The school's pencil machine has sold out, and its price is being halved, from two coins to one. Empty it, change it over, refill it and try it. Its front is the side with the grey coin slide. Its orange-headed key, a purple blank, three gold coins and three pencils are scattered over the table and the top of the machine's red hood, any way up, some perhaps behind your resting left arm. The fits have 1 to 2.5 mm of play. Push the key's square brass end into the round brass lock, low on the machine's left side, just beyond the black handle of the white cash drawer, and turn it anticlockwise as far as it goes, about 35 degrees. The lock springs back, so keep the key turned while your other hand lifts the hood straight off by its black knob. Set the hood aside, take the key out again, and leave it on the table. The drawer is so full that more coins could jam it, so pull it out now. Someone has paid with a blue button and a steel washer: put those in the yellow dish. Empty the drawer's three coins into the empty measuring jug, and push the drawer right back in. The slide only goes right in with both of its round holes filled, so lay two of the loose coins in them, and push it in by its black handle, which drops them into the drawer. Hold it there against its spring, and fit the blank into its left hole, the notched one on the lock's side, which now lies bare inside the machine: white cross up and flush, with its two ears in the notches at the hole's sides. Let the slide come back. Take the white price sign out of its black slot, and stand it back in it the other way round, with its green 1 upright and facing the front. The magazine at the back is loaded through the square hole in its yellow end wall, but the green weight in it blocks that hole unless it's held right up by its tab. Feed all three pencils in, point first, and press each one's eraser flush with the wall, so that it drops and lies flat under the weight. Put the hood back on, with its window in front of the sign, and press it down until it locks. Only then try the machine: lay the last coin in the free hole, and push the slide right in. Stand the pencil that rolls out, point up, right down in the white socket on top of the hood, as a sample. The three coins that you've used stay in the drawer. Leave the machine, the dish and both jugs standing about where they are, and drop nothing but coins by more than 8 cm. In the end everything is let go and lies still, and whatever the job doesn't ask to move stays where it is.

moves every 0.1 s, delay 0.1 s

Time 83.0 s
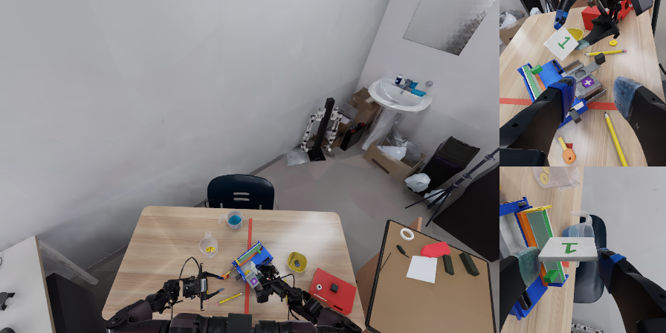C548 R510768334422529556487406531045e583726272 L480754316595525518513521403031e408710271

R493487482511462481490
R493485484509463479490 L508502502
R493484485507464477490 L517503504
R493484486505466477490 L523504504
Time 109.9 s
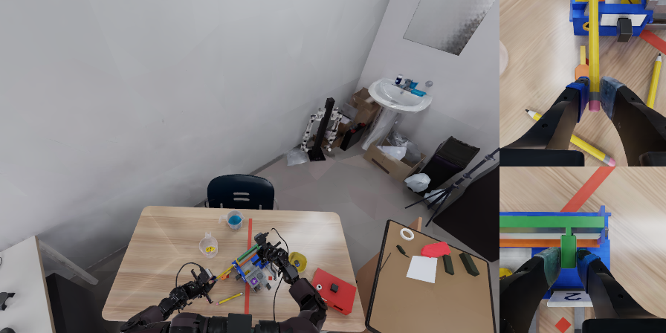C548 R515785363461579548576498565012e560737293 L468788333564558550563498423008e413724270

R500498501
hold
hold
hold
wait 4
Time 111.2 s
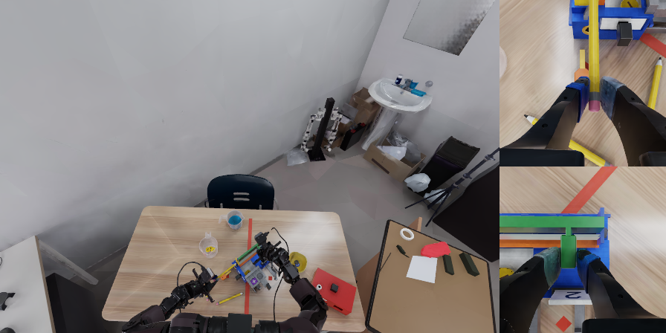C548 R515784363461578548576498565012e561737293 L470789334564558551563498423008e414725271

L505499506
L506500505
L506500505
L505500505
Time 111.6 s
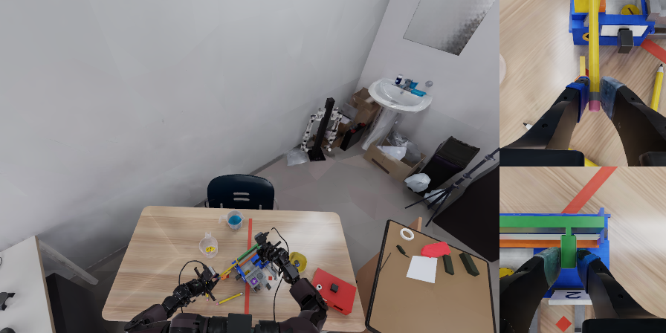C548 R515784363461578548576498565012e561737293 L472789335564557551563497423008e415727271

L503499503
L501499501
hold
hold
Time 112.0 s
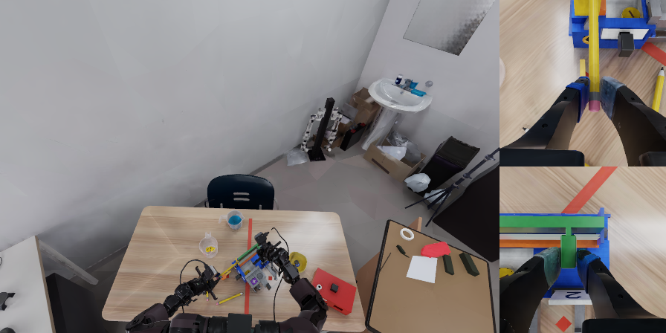C548 R515784363461578548576498565012e561737293 L472789336564558551563498423008e416728272

L508500507
L516500514
L523498520
L524498522
L525498522
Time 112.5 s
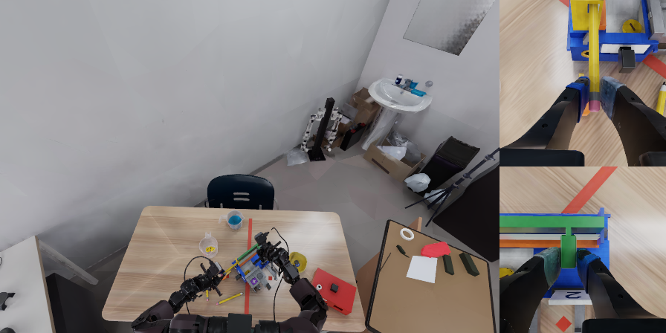C548 R515784363461578548576498565012e561737293 L478789341564558550563497423008e419732275

L525498522
L524497520
L521497519
L513498511501499500514
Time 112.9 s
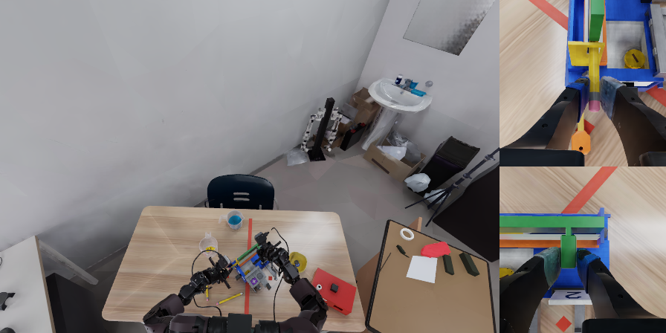C548 R515784363461578548576498565012e561737293 L487789348564558550563497423008e425736280

L506499505501499500510
L501499501501500500507
hold
hold
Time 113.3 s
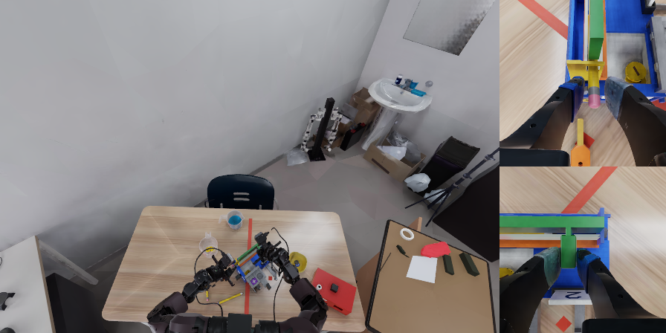C548 R515784363461578548576498565012e561737293 L490789350564558551564498423017e427738282

hold
L491500494501500499500
L483500487502500497500
L478503483502500498500
L480504483501500499500
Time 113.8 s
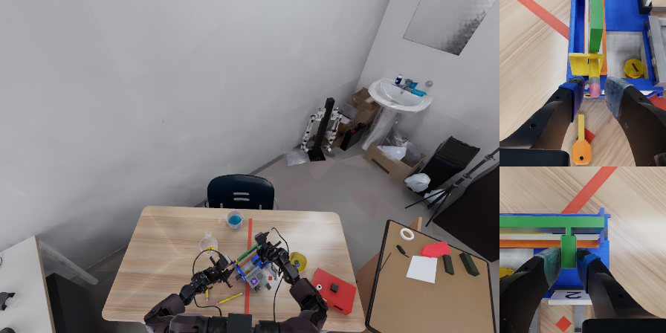C548 R515784363461578548576498565012e561737293 L486788347566554552563498423017e425736280

L488501491500500499483
L495499496500499500483
L499497500500499500494
L499497500
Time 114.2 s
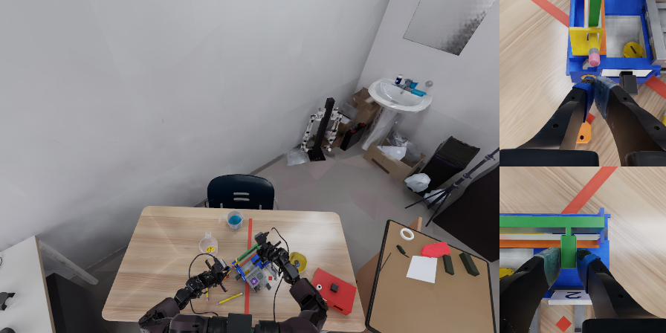C548 R515784363461578548576498565012e561737293 L483788344566553553563498422000e422735277

L503500504
L509501508
L514503511500500499500
L515504513
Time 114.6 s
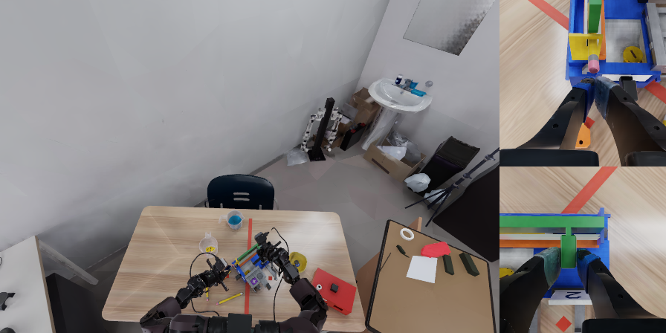C548 R515784363461578548576498565012e561737293 L485788346566553553563498423000e424736278

L514505511
L514503509
L512502508
L510502508
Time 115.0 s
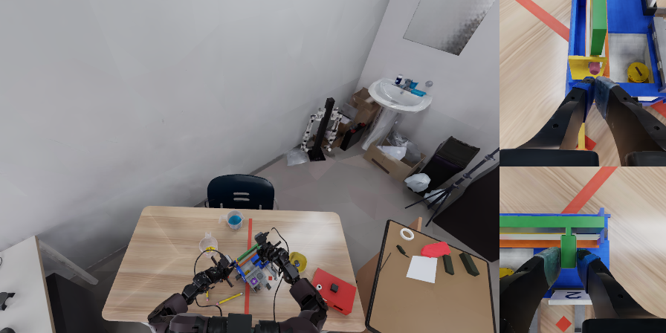C548 R515784363461578548576498565012e561737292 L489790350566553553564498423000e428738281

L506501505
L504499502
L504497501
L504497501
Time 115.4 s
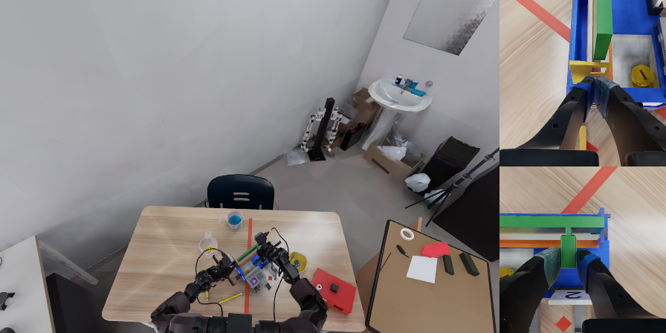C548 R515784363461578548576498565012e561737292 L490791351565554553564498423000e429739282

L504497501
L504497501
L503498501
L504497501
L493498493501499498500
L482498485501497498500
L469504469499483494528
L456513459497470491528
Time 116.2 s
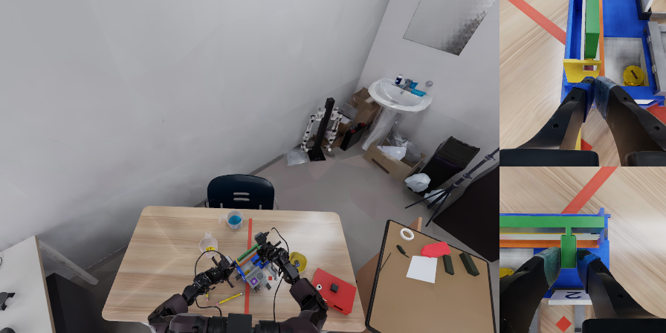C548 R515784363461578548576498565012e561737292 L488789349565549558567497426004e427738278

L457520444494465492521
L458523440491462495500
L461519442491462499500
L462518445490462503500
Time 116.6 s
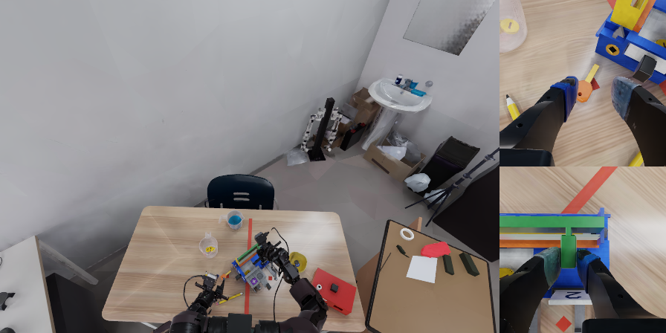C548 R515784363461578548576498565012e561737292 L469793335533547582594489469028e424736260

L470515451491466505500
L473513457491470506500
L483514475494481504500
L491516490497490502500e523508487
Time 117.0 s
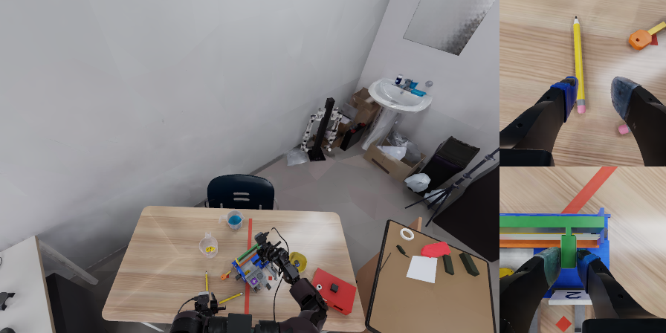C548 R515784363461578548576498565012e561737292 L456798320491556583599496513028e430736246

L495512498498496501500e516506492
L497506497
L498503496
L498502497
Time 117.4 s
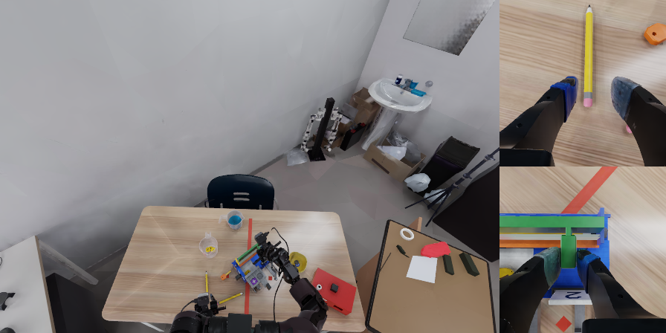C548 R515784363461578548576498565012e561737292 L455800319486556581598497520028e435738244

L498502497
L497502497
L498502498
hold
hold
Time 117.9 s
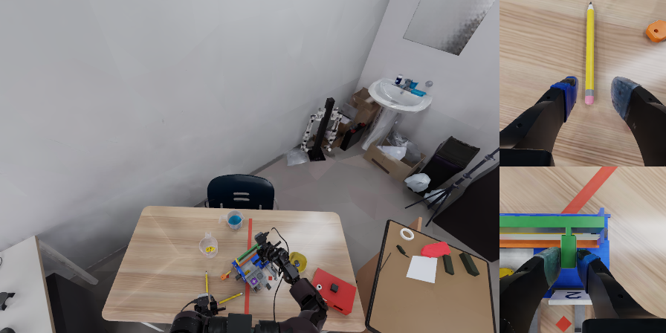C548 R515784363461578548576498565012e561737292 L454801319486557581598497520028e436738244

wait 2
L499509503
L498519506500501500500
L498519508
L499515508
L501507506502500500473e510506502
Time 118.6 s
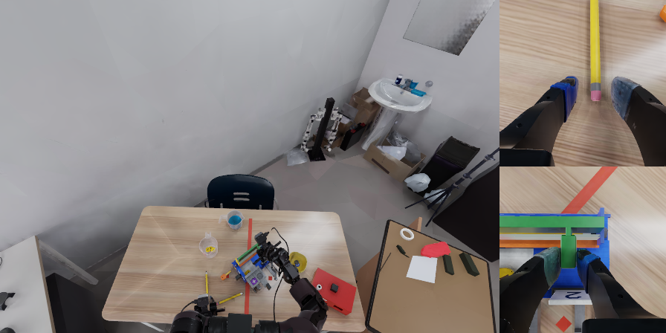C548 R515784363461578548576498565012e561737292 L453808319487558580598498518028e437741245

L501502504501500500473e507503499
L501500502500499499484
L501500500500499499493
L501500500500500499493
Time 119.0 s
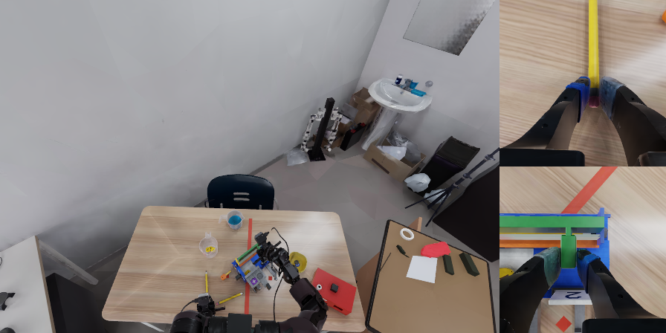C548 R515784363461578548576498565012e561737292 L453809321486557581598498518008e440742246

L501500500500500500493
hold
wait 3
L500489500501503500493
L499477501501506500493
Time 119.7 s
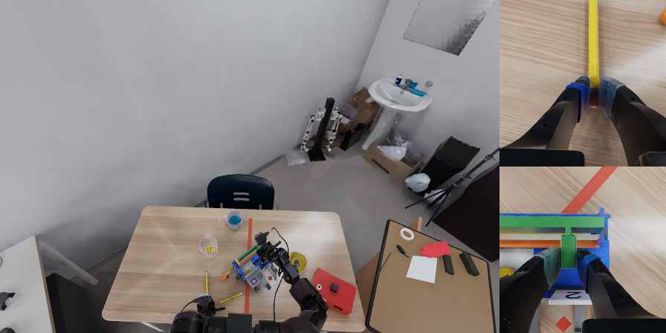C548 R515784363461578548576498565012e561737292 L454808321487557581598497518008e438741246

L502473507505520498493
L507475511508532495493
L504477512506539498493
L504477513505541502493
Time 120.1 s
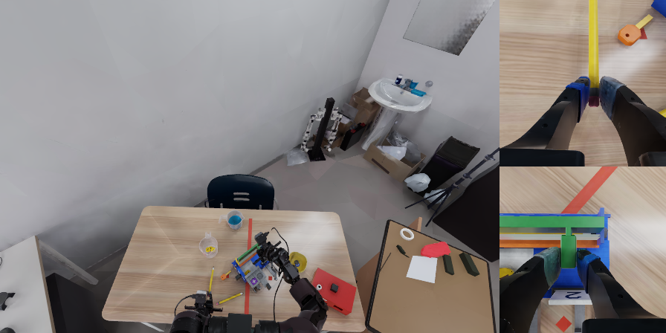C548 R515784363461578548576498565012e561737292 L458799323517552584598489487008e428735248

L502476516503541506493
L501477517501540509493
L502480519501533510493
L504481521501527510493
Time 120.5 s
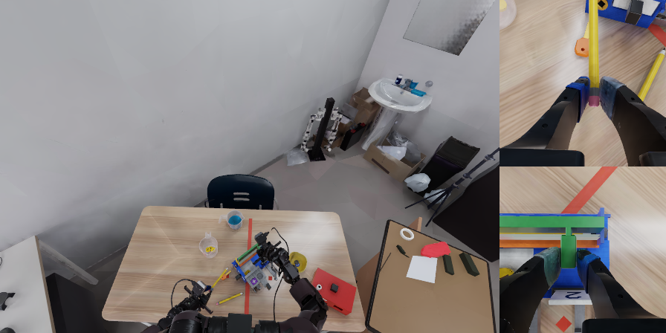C548 R515784363461578548576498565012e561737292 L463792325557554562577493436008e416727259

L512487521501516506493
L515492522503506502493
L512496514
L508498505
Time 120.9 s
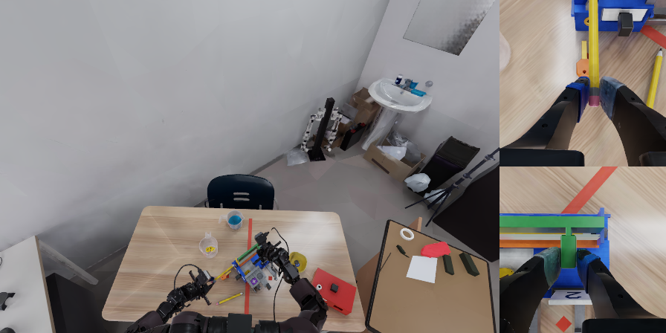C548 R515784363461578548576498565012e561737292 L467788332564557551563498423008e415726265

hold
hold
hold
L502500502
L504501504
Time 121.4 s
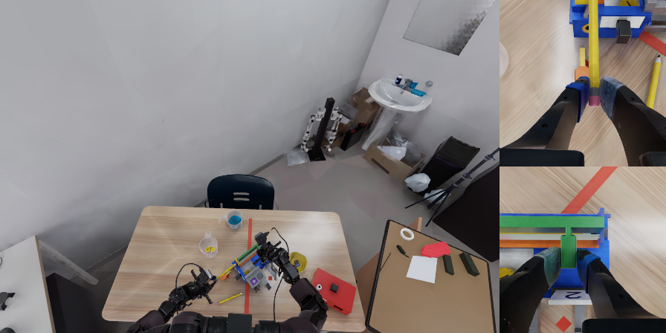C548 R515784363461578548576498565012e561737292 L468788333564557551563498423008e416727266

L505501504500500499493
L506500505
L506500505
L506499505
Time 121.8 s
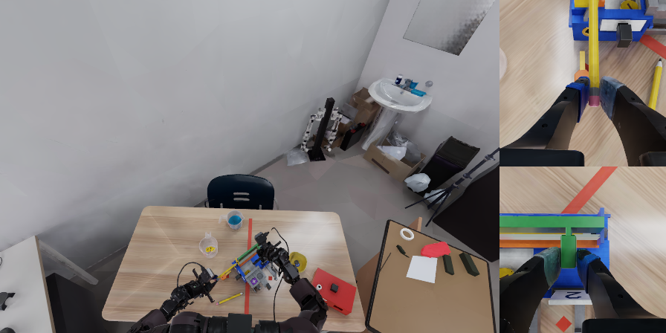C548 R515784363461578548576498565012e561737292 L470789334565557551563498423008e417729267

L505499505
L506499505
L505499505
L503499503
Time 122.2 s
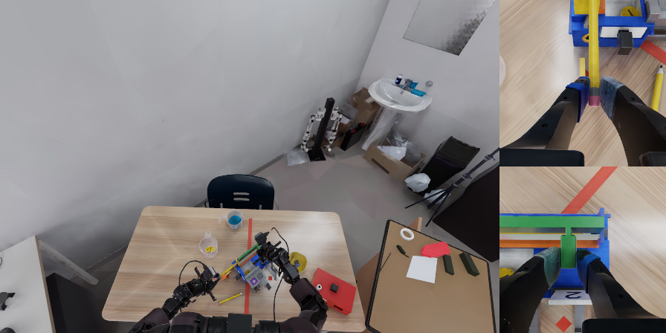C548 R515784363461578548576498565012e561737292 L472788336565557551563498423008e418730268

hold
hold
hold
L508500507
L516500514
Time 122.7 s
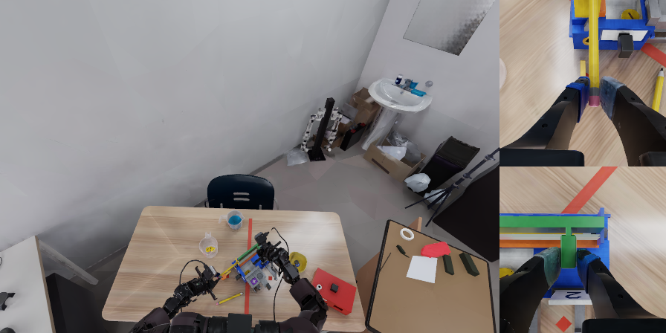C548 R515784363461578548576498565012e561737292 L473789336565557551563498423008e418731268

L523498520
L525498521
L525498522
L525498522
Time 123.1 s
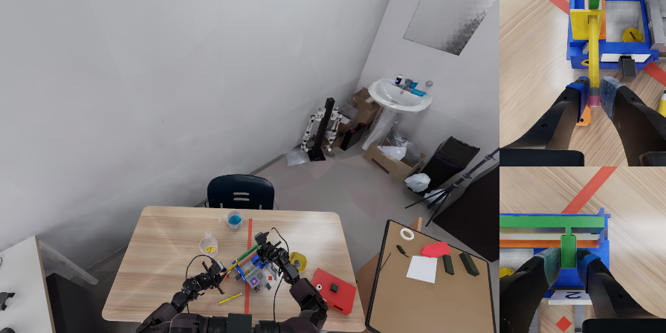C548 R515784363461578548576498565012e561737292 L481789343565557551563497422008e423736273

L523498520
L521498518
L513498511501499500514
L506498505501499500510
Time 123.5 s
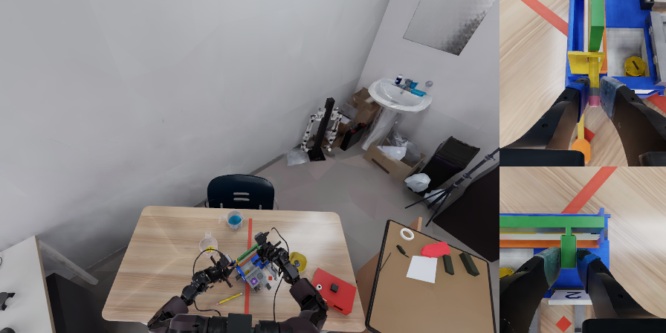C548 R515784363461578548576498565012e561737292 L489789349565557551563497422009e429740278

L501500501501499500507
hold
hold
hold
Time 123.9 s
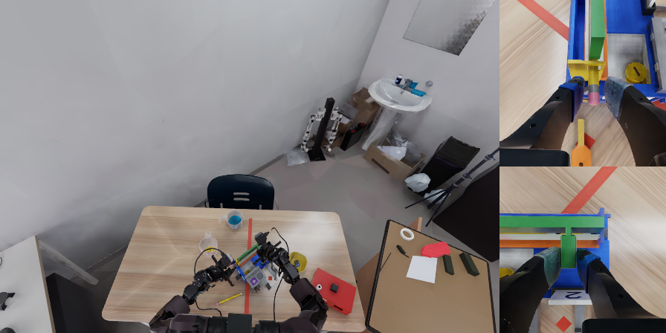C548 R515784363461578548576498565012e561737292 L489789350564557552564498423017e430740278

L491501494501500499500
L483502487502500498500
L478505483
L480505484501501500500
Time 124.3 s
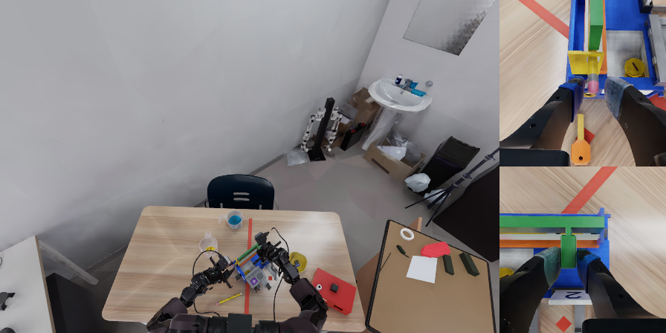C548 R515784363461578548576498565012e561737292 L486789347566554553564498423017e428740276

L488501491501500499483
L493501497499499500483
L497499500499499500493
L499497502
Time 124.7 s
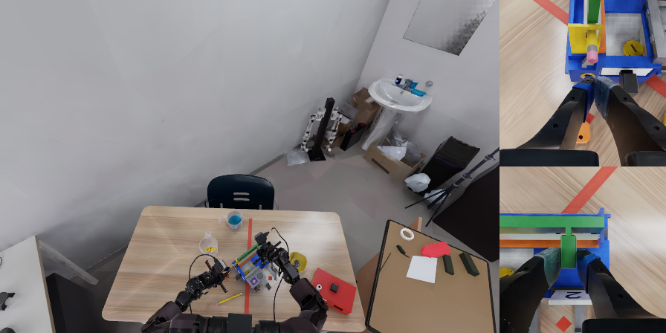C548 R515784363461578548576498565012e561737292 L483789344566553553563498423000e425738274

L504498505
L510500509501500500500
L514500512
L513502513
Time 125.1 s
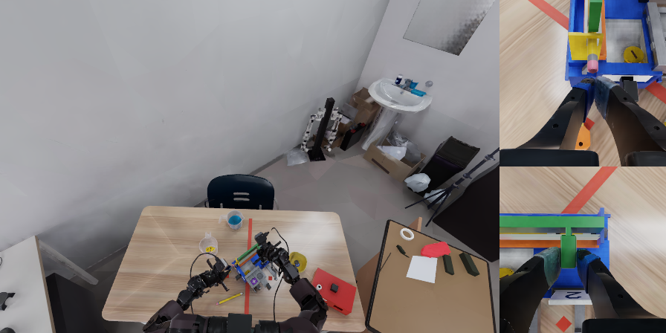C548 R515784363461578548576498565012e561737292 L485789346566553553564498423000e427739275

L512502512
L511502512
L510501510
L509500509
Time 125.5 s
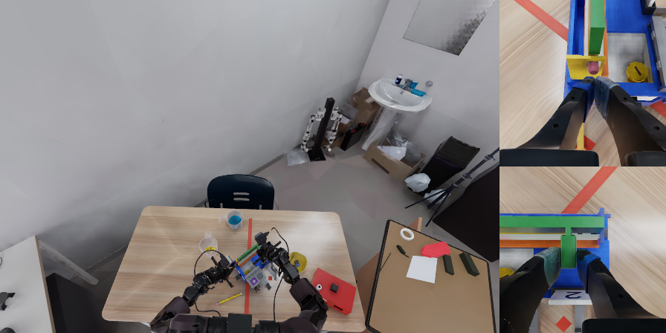C548 R515784363461578548576498565012e561737292 L490790350566553553564498423000e431741278

L505500506
L502499503
L502497502
L502497502
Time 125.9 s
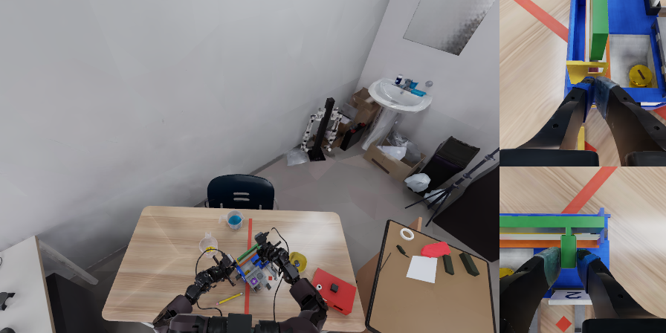C548 R515784363461578548576498565012e561737292 L491791351565554553564498423000e432742279

L502497502
L502497502
L502497502
L502498502
L492498492500501500500
L482499482
L472506460499507501528
L465519440496511504528
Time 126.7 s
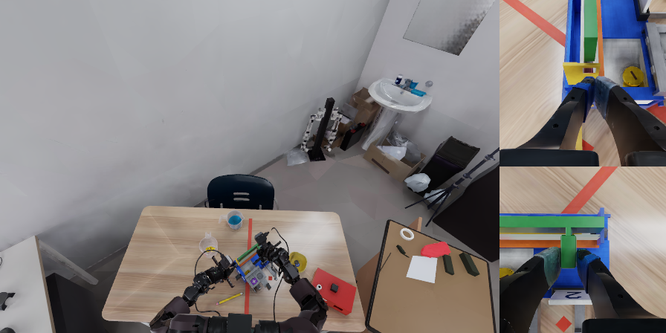C548 R515784363461578548576498565012e561737292 L489789347569550552561499421004e429740277

L462523431495513506521
L464521429495514505505
L464520433495513505500
L465519436495512505500
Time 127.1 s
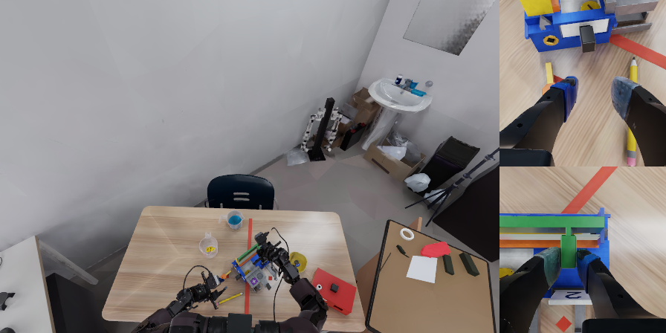C548 R515784363461578548576498565012e561737292 L477794325575553540547500412028e419732268

L477521457496508504500
L489522476497504503500
L498513492
L500505497
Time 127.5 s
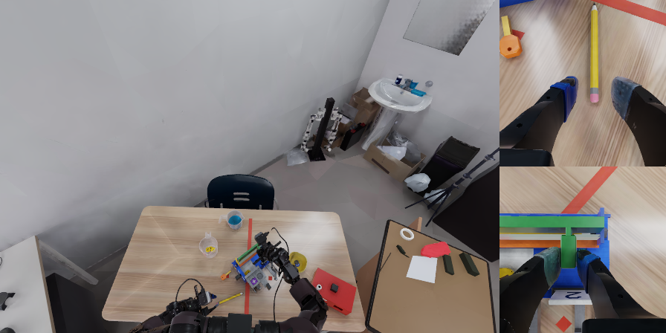C548 R515784363461578548576498565012e561737292 L471800311577556531538498408028e416729266

L497502499
L496502499
L496502498
L496502498
L497502498
L498502499
L498501499
hold
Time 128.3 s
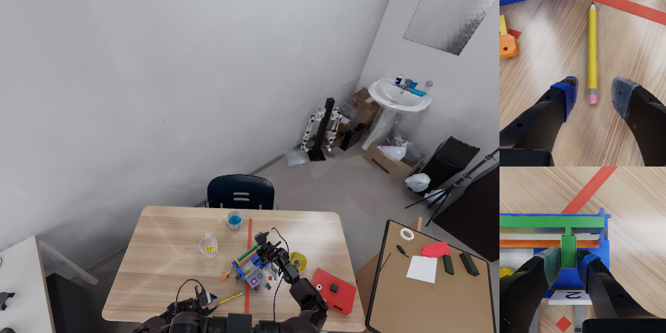C548 R515784363461578548576498565012e561737292 L471801311577556531538498408028e417730266

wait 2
L504509501
L509518502499501500500
L511520504
L511515506
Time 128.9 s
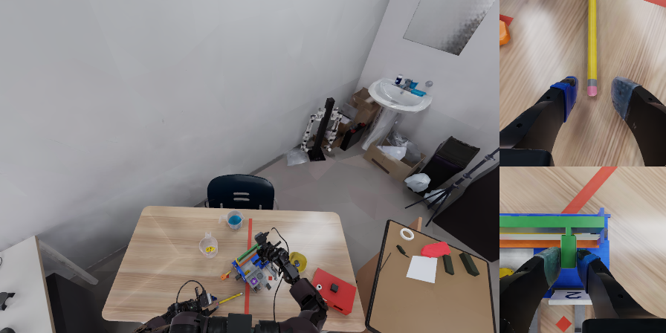C548 R515784363461578548576498565012e561737292 L471806310576558530538498407028e419732266

L507508504501500499472
L505502502501500499472
L503500501500500500485
L502500501500500500493
